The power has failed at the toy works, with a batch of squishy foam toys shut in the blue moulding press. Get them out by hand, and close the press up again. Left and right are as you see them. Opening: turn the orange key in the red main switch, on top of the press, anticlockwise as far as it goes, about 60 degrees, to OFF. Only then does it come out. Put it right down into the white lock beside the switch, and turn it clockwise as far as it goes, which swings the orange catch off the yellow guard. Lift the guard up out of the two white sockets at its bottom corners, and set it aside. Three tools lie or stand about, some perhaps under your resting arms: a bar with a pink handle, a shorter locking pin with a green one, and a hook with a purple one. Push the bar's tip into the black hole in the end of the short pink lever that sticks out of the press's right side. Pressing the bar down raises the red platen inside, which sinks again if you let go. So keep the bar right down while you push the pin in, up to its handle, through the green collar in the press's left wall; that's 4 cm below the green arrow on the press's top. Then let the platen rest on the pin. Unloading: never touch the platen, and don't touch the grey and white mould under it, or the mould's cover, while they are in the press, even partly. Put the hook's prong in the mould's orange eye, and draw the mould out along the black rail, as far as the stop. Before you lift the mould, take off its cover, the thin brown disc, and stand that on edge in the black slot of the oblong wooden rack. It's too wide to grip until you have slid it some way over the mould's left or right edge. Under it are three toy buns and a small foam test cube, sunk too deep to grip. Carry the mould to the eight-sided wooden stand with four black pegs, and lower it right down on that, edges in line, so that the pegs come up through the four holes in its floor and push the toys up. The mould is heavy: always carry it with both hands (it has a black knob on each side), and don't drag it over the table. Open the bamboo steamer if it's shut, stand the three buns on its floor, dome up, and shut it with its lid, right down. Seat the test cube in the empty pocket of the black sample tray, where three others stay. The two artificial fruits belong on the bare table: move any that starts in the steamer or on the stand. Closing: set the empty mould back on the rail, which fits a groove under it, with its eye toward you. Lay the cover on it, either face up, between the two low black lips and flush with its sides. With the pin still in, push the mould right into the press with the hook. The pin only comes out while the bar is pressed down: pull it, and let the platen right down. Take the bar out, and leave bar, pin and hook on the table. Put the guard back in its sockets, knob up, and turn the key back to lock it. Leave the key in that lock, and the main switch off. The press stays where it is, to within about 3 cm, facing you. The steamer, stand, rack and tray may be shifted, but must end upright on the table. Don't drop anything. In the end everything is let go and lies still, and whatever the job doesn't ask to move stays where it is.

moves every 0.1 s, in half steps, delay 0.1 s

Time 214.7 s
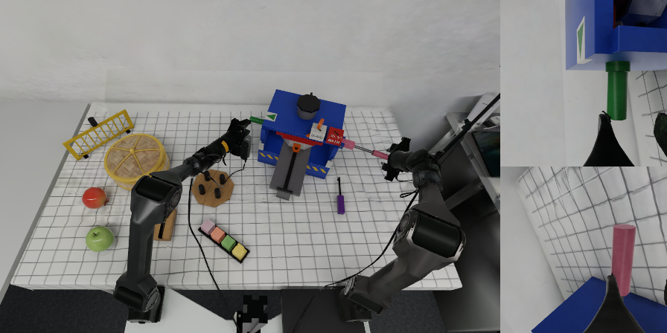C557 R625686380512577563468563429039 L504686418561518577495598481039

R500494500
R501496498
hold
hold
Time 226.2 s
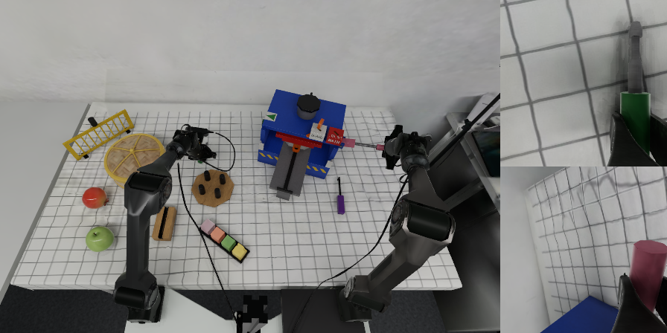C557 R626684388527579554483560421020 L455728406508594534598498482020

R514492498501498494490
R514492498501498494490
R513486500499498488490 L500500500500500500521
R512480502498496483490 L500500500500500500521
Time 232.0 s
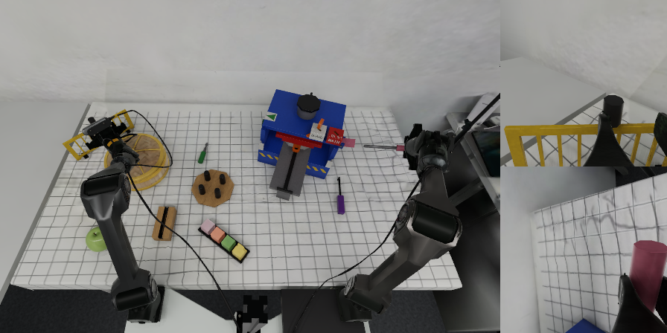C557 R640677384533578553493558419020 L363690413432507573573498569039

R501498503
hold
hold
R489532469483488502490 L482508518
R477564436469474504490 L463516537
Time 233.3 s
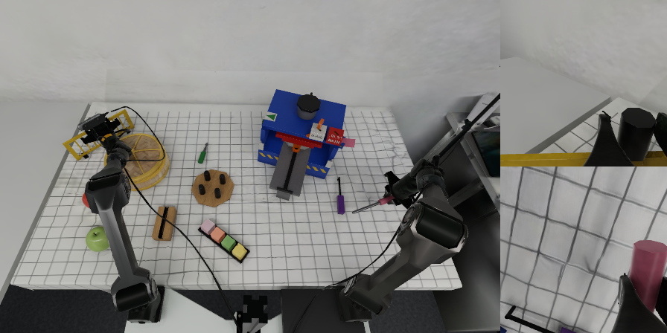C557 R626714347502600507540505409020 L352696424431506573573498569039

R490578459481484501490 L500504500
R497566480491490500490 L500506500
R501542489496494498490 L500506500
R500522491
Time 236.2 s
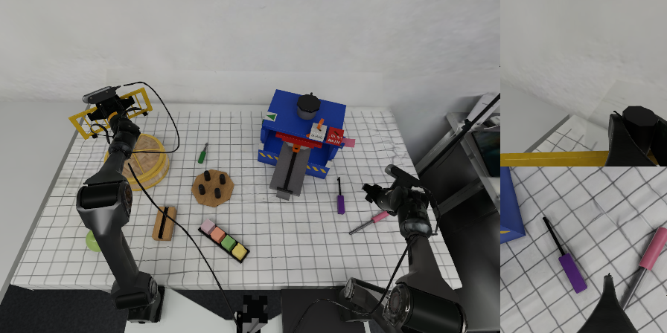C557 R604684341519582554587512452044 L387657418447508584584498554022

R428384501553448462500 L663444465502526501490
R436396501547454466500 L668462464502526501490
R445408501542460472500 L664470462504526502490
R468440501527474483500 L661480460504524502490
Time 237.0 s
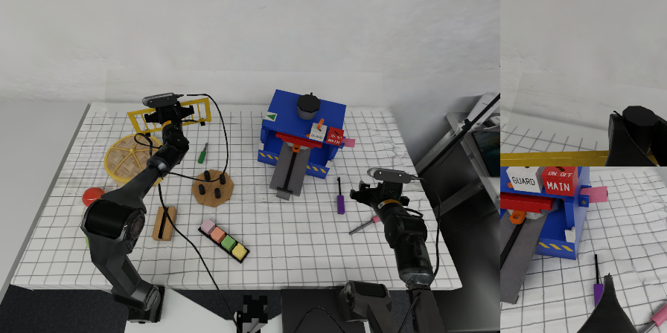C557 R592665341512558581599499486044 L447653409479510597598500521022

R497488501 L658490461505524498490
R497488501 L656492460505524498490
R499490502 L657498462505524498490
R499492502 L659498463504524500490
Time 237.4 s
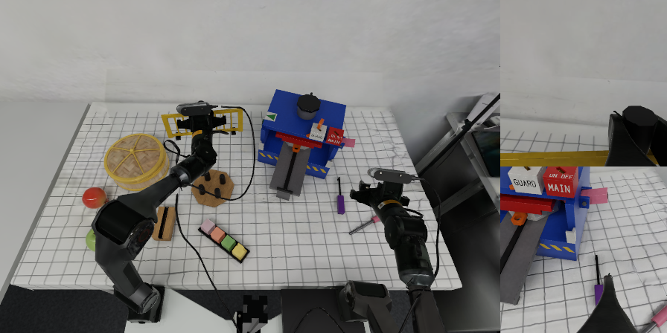C557 R591665341511557581599500486044 L471654404492509599600498508022

R499494502 L661496464505524498490
R499494502 L661494464505524498490
R500496500 L660494466505524498490
L658494465504524500490
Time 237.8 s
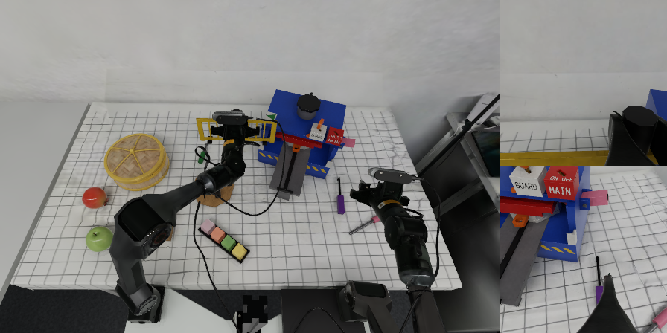C557 R591664341511556582599501486044 L499656399508509599600498492022

L659494463504524500490
L659494463504524500490
L662494462504524500490
L650496477503522499490
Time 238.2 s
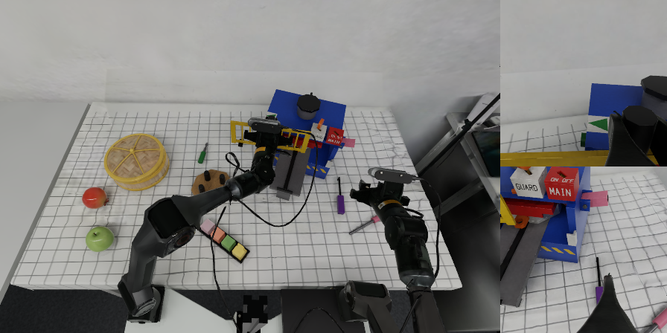C557 R591664341511556582599501486044 L526658395522508597598498478022

L639498489503522499490
L595502516503516499490
L559504538503508499490
L527496530
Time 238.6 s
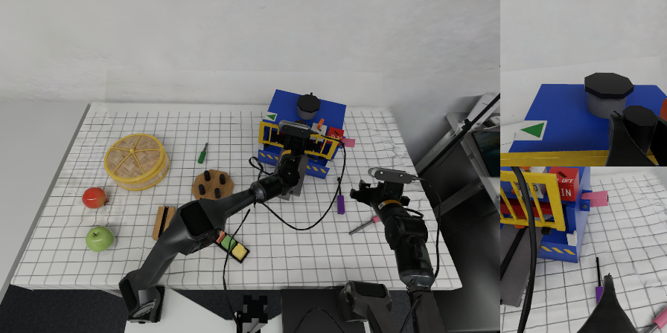C557 R591664341511556582599501486044 L545662396531508595595498469022

L507488517
L500482504
L500476500
L502478496
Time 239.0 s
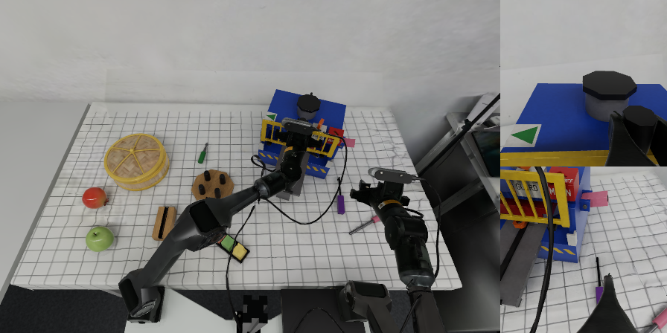C557 R591664341511556582599501486044 L545663399530509595595498470022

L503480495
L503482495
L502484496
L502484496
L502486496
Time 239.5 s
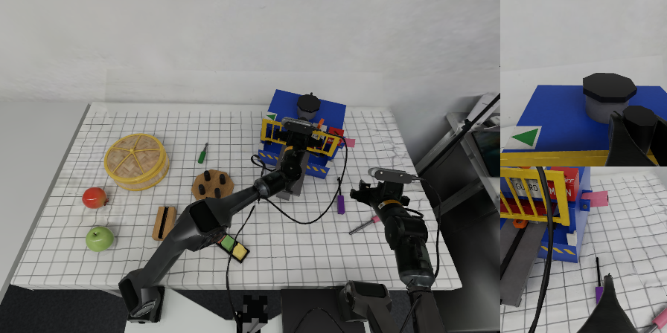C557 R591664341511556582599500486044 L545662399530508595595498470022

L502488496
L502490496
L501494498
hold
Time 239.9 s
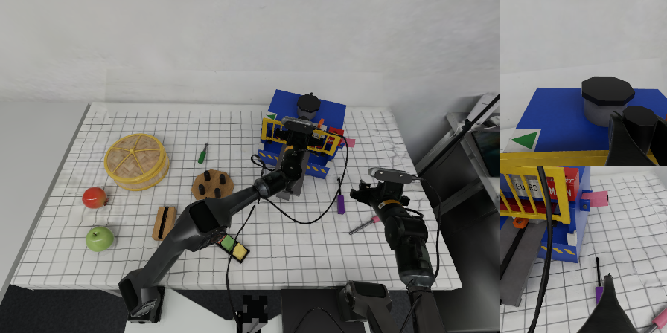C557 R591664341511556582599500486044 L545661399530507595595497470022

hold
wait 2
L503510504502504501490
L508518506
L505530507
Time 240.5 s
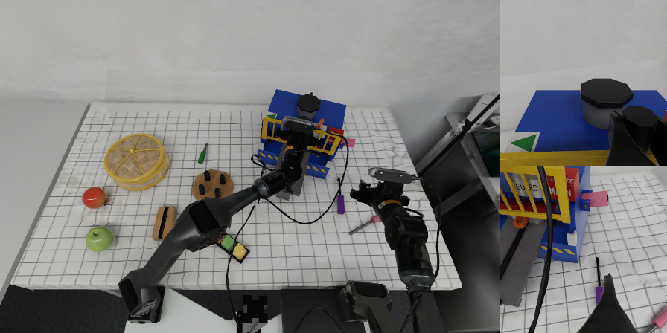C557 R591664341511556582599500486044 L546660399532506594595498468022

L501542507
L498556508
L498564508
L497572510
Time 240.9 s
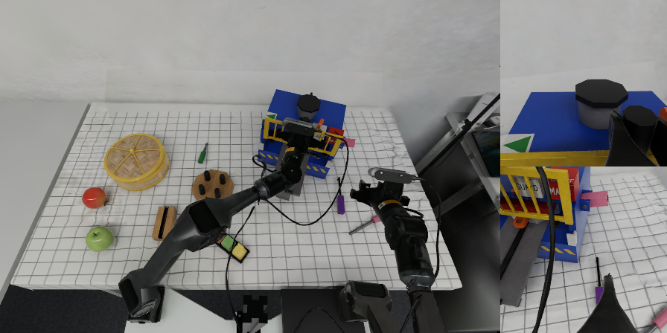C557 R591664341511556582599500486044 L547663398534504594594498466022

L497576510
L495578509
L494578508
L493568510496496507490
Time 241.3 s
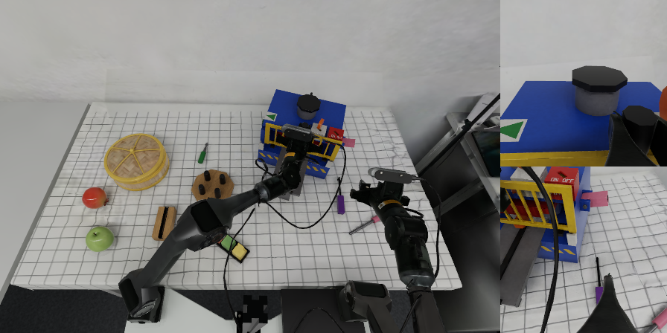C557 R591664341511556582599500486044 L548668399535503594594495466022

L493564510497496510490
L494562508496498512490
L494562508494496512490
L493562510494496512490
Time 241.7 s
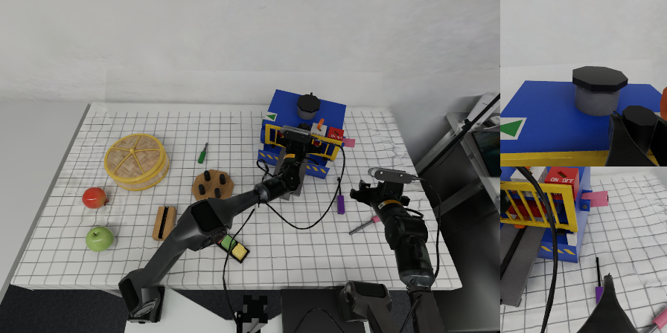C557 R591664341511556582599500486044 L548668399535502594594493465022

L494562508494496512490
L494558508495496513490
L495554504495498513490
L498550504495500513490
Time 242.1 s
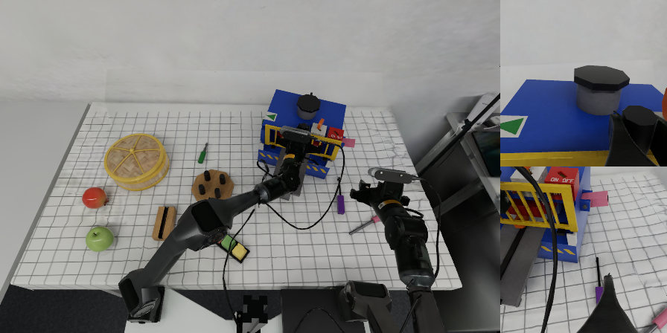C557 R591664341511556582599500486044 L547669399533502594594492467022

L501548503495500513490
L501542503497502514490
L504542502497502514490
L504540502497502514490
L504538502497502514490
L504540502497502514490
L504540502497502514490
L504540502497502514490
L504540502497502514490
L504540502497502514490
L504540502497502514490
L504540502497502514490
L504538502497502514490
L502526501497502514490
L502514501497502514490
L502504501497502514490
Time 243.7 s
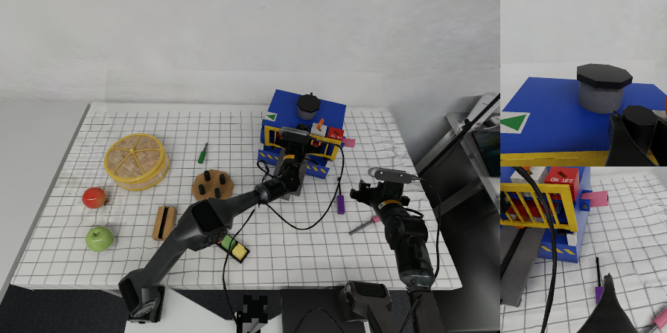C557 R591664341511556582599500486044 L547670399532502595594491468022

L502490501499502515490
L502478501501504516490
L501468498502504514490
L501460498502504510490
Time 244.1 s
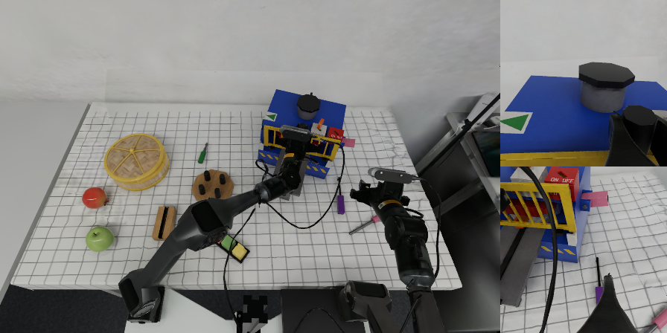C557 R591664341511556582599500486044 L546669399532505595595494468022

L499452497503504508490
L499456497
L499460497
L500454496503502490490
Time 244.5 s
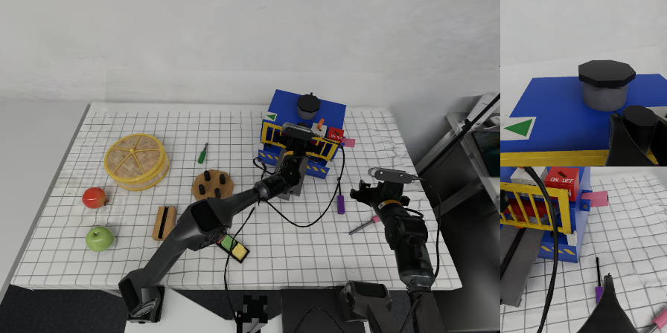C557 R591664341511556582599500486044 L547669399533509594594503467022

L497450496503500486490
L496448498503500486490
L496450498503500486490
L496452498503500486490
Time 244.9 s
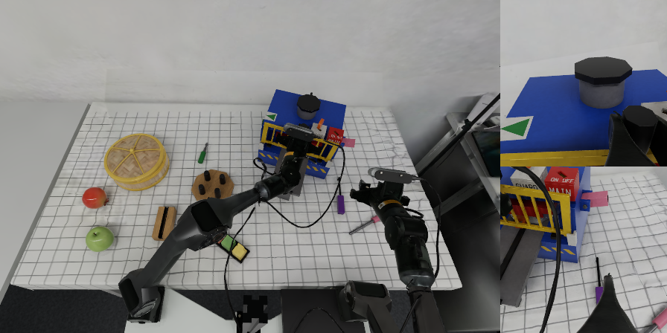C557 R591664341511556582599500486044 L547670399533510594594504466022

L496454498503500486490
L496458498502500488490
L499462497503500490490
L499474497504500493490
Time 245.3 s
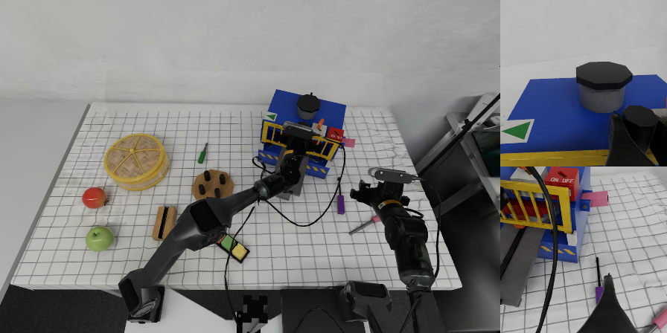C557 R591664341511556582599500486044 L547666399533508594594500466022

L501486498
L500496500
hold
hold
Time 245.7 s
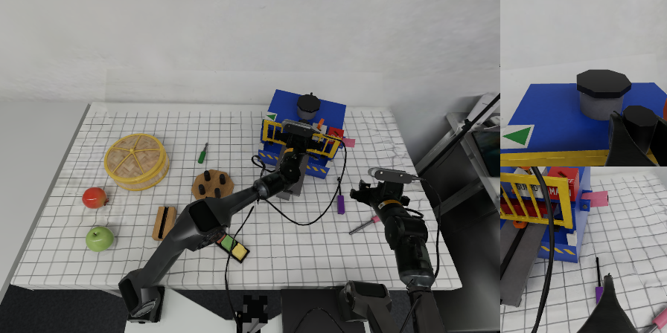C557 R591664341511556582599500486044 L547665399534507594594498467022

L499504502
L497510501
L497516501
L500524500
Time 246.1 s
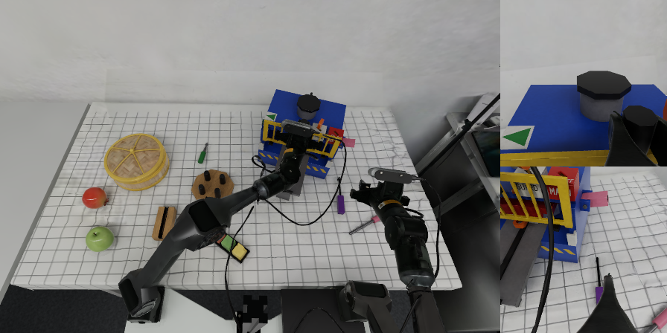C557 R591664341511556582599500486044 L546664399534506594594497466022

L499528502
L499534502
L499532502
L498528504
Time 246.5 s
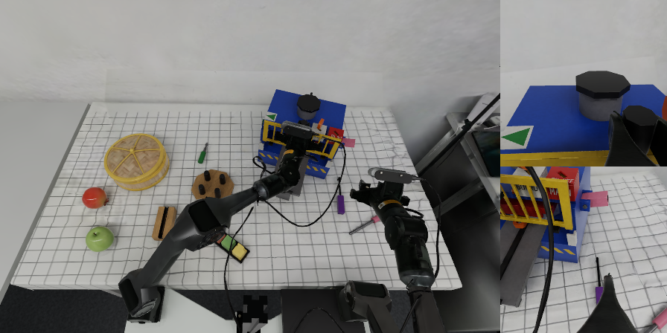C557 R591664341511556582599500486044 L547665399534505594594498466022

L498526504
L498526504
L498526504
L498526504
L499524502
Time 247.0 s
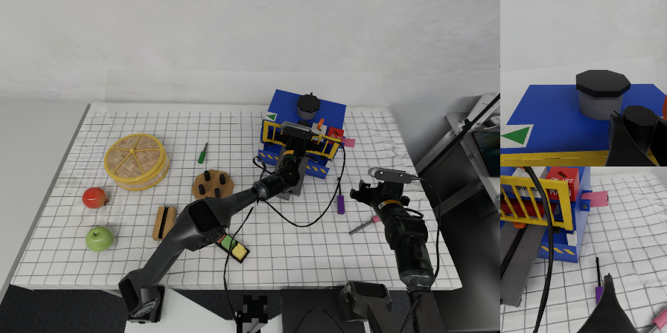C557 R591664341511556582599500486044 L546666399534505594594498466022

L500518500
L501510498
hold
hold
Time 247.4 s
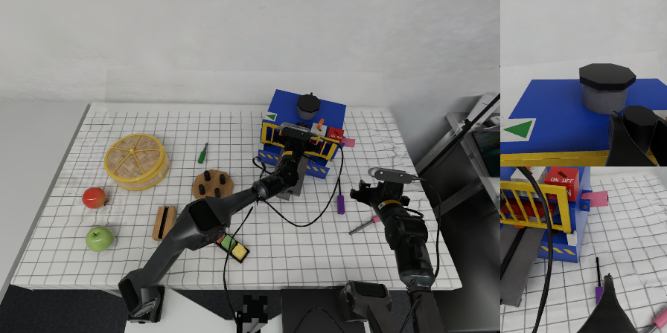C557 R591664341511556582599500486044 L546668400534506594594498466022

L500518500
L500534500
L500546500
L498554504
L498544504
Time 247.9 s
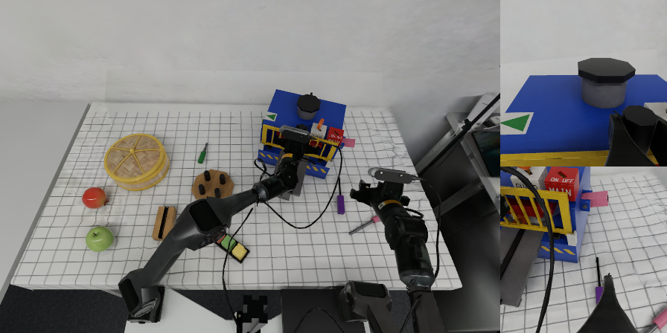C557 R591664341511556582599500486044 L546674399534506594594498466022

L499522502
L497502501
L497502501
hold
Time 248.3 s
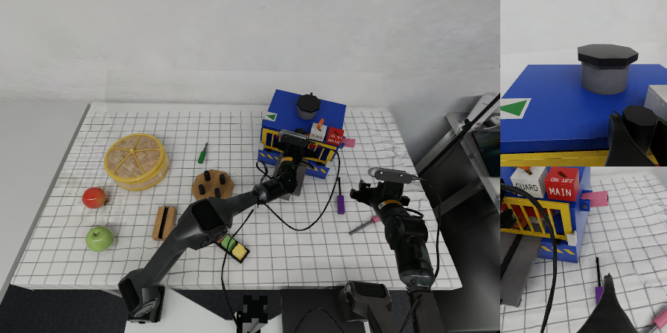C557 R591664341511556582599500486043 L546676400534507594594498466024

hold
R486498522500504500494 L497504501500498500519
R483496527500506500494 L497504501500498500519
R473490547502512501500 L499506502499498502515
R454490584500522500500 L486502461
R434490614499530502500 L470498423496504503500
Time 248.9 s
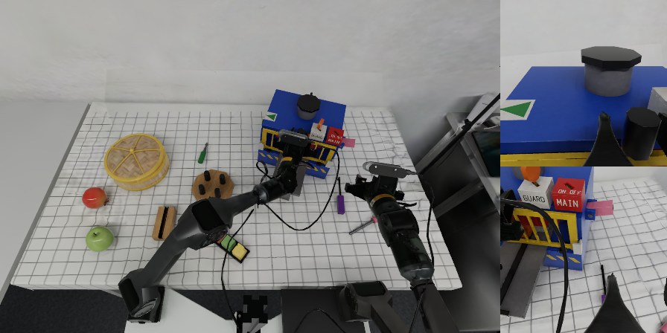C557 R584661350515555582598502481039 L543677397532508594595500468040

R425484635500538500500 L429492407487514507500
R423480643500542500500 L396480410479524509500
R422482640501542498500 L367478422473526508500
R425480635501542498500 L352484434470524505500
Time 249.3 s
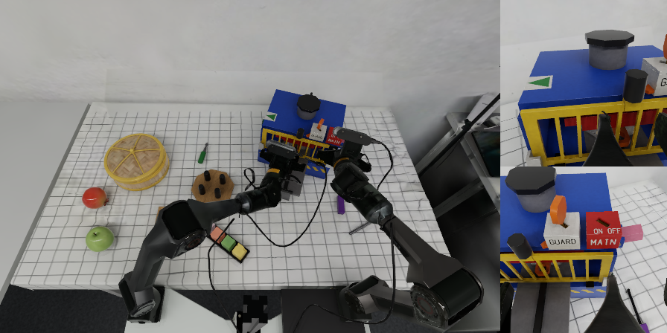C557 R570658372529556578593502464039 L529674384541517590591502458040

R438486614499536497500 L348492437470520502500
R451490594497530496500 L350498433470516502500
R476498551497520496500 L351498431470510500500
R495506518496512495500 L349498430472506501500
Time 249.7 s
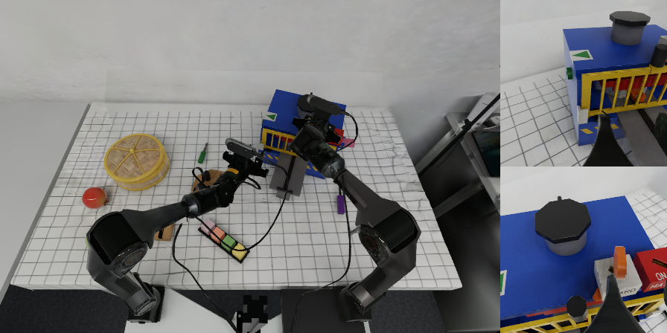C557 R559655391540554574586504450039 L502671374547531583587497452040

R503510499496506495500 L349498430475498500500
R505510496496504495500 L346500431477492501500
R504510497 L346500431478484502500
R504510497 L347498429480478503500
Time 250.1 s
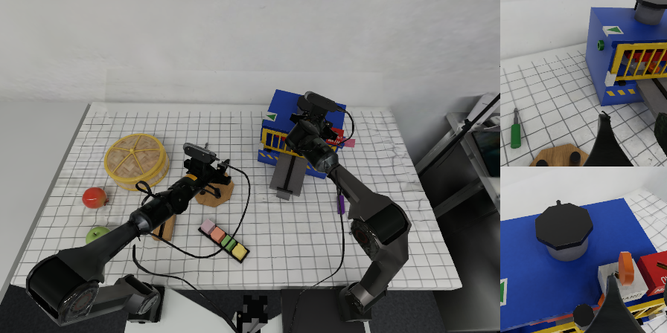C557 R559656391542555573586503448039 L475669363543540581590492457040

R501508498 L346500431481470506500
R501504498 L345500430482462509500
L342502431479454509500
L342502431479448509500
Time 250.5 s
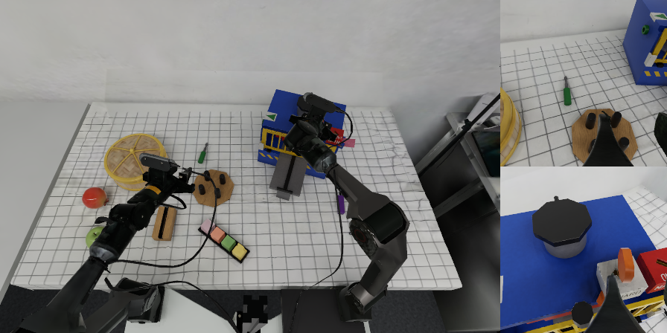C557 R559657391543555571585501448039 L447666352524547585597494476040

L364504440480450508500
L389502449481456506500
L435500468487474502500
L473498483493488501500
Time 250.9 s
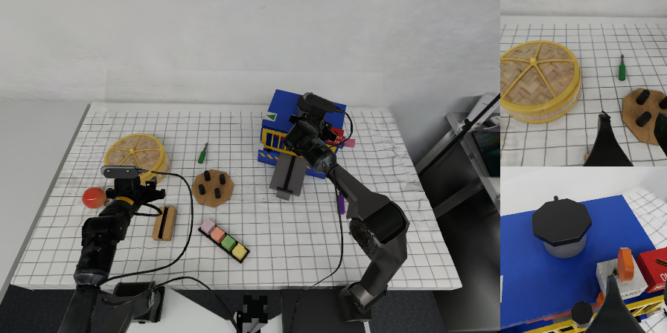C557 R559657391543555571585501448039 L427666343499556583600499503040

L495498493
L502496496
L504496497
L504496497
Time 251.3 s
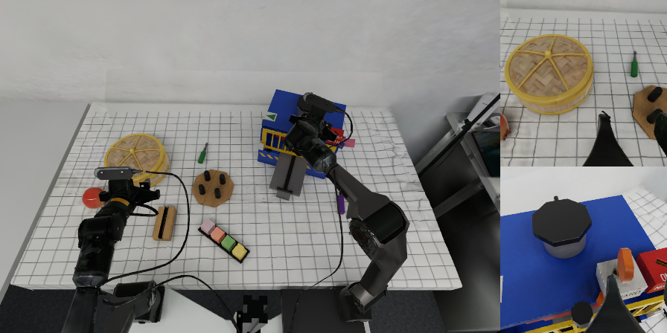C557 R559657391543555571585501448039 L426666342497556583600499504040

L504498497
hold
hold
hold
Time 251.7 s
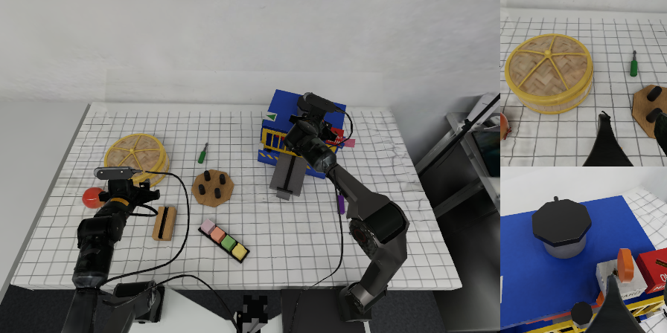C557 R559657391543555571585501448039 L426666342497557582600499504040

hold
R507512513
R515524524500502500500
R520534531500504500500
R524538537
